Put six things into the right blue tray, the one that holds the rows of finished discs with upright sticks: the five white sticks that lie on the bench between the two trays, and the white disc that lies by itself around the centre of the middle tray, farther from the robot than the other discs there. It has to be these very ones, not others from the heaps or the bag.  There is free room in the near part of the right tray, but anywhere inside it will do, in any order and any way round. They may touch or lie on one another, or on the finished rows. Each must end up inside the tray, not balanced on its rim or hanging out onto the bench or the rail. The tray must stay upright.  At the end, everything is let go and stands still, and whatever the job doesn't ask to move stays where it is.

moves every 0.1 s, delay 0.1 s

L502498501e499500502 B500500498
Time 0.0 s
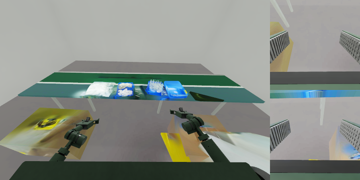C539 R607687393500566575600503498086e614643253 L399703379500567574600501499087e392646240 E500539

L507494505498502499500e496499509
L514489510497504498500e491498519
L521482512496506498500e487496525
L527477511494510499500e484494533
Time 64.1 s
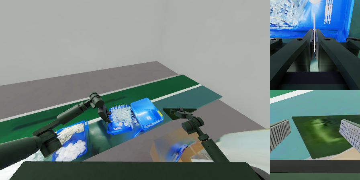C539 R603687391499566575600503498086e611643251 L443693359513599505522502402001e388617296 E500539

L554551486501505496500e546529478
L527524489499502498500e522512489
L506504496
hold
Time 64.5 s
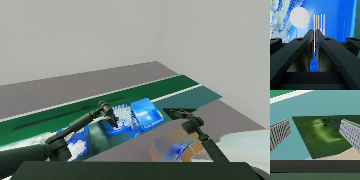C539 R603687391499566575600503498086e611643251 L457706355516599504518501402001e399624291 E500539

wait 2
L500499500500500499514
L500498500500500500514
L499494499500500500512
L498488499
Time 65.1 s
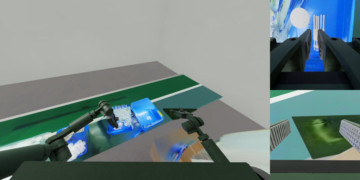C539 R603687391499566575600503498086e611643251 L457704355517598504518501402014e398624291 E500539

L497487498
L498487498
L498487498
L498487498
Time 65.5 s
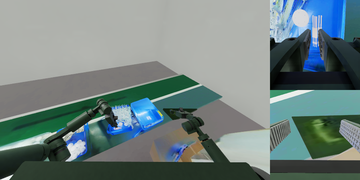C539 R603687391499566575600503498086e611643251 L456698354517598504518501402014e397623291 E500539

L498487498
L498487498
L499487499
L499487499
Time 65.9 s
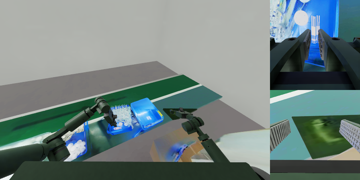C539 R603687391499566575600503498086e611643251 L455693353517598504518501402014e396623291 E500539

L499493499
hold
hold
hold
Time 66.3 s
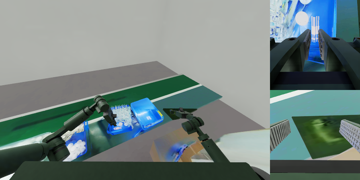C539 R603687391499566575600503498086e611643251 L455691353517598505518501402014e395623292 E500539

hold
hold
hold
hold
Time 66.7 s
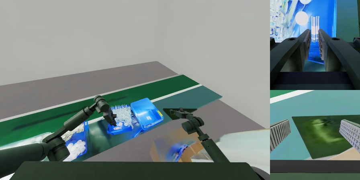C539 R603687391499566575600503498086e611643251 L455691353517598504518501402014e395623292 E500539

hold
hold
hold
hold
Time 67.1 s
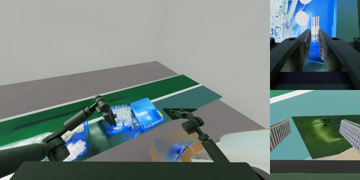C539 R603687391499566575600503498086e611643251 L455691353517598504518501402014e395623292 E500539

hold
hold
hold
hold
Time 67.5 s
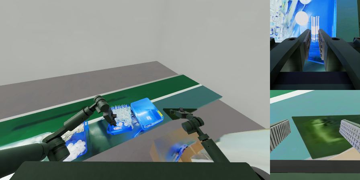C539 R603687391499566575600503498086e611643251 L455691353517598504518501402014e395623292 E500539

done
